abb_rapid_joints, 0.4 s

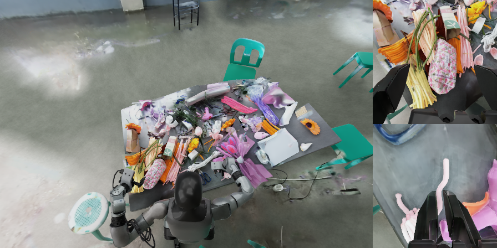R joints -55 -60 50 9 -1 18 72, 278 -199 24, -1 19 -98, 100 4 -1, 8. L joints 60 57 108 -32 -83 64 -46, 152 288 256, 75 -27 -60, -32 -95 3, 82. Camera -109 14 1199, 54 3 -84, 6 -100 0
T_ROB_R: MoveAbsJ [-54.8,-60.0,49.5,9.4,-1.1,17.9,72.0], vmax, fine, tool0;
T_ROB_R: g_MoveTo 7.8;
T_ROB_L: MoveAbsJ [60.4,57.1,108.3,-32.1,-82.6,63.9,-45.8], vmax, fine, tool0;
T_ROB_L: g_MoveTo 81.8;

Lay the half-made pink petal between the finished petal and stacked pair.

T_ROB_R: MoveAbsJ [-57.3,-64.5,47.9,2.2,0.2,22.6,77.3], vmax, fine, tool0;
T_ROB_R: g_MoveTo 0.0;
